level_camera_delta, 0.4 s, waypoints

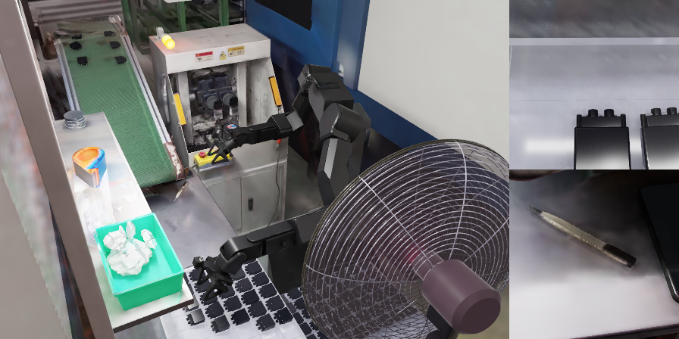R -200 1137 1756, -79 57 -25, -31 0 95, 73. L -159 1101 942, -61 75 -26, -40 -1 91, 63. Camera 1235, 0 56 83, 100 0 0

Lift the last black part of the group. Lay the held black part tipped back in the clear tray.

R500500500500500500501 L504497496499500500501
